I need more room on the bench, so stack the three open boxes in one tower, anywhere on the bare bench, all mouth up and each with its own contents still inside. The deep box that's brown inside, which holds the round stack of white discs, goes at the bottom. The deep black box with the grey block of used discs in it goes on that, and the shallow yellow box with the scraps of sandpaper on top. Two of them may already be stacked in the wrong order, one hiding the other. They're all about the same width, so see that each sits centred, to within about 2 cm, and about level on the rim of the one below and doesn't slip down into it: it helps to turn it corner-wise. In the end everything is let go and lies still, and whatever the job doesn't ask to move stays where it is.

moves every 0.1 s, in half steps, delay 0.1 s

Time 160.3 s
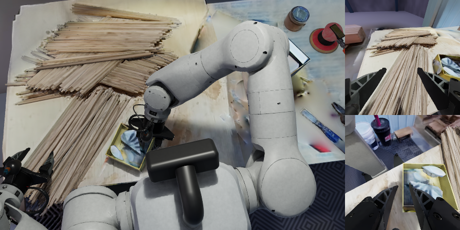C573 R478754296479585452408499539033e546639330 L394735294512560579599499486082e451717201

R497524495e469502494
R499522492
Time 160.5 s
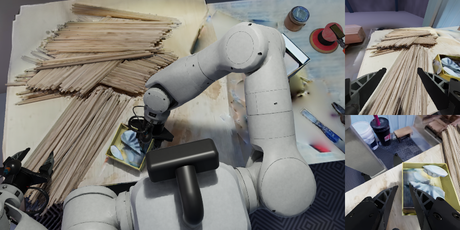C573 R478756296479585452408499540033e544639329 L394735294512560579599499486082e451717201

R499518496
R499516496
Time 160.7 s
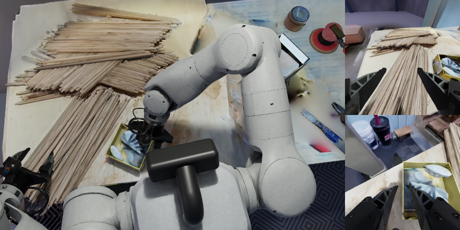C573 R478759295479585452408499540033e542640329 L394735294512560579599499486082e451717201

R499514496e475498493
R499512496e471492491
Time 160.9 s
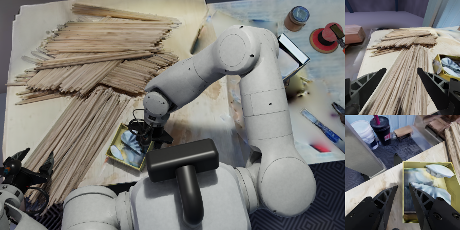C573 R477760294479585452408499540033e541641329 L394735294512560579599499486082e451717201

R500510500
R500510502
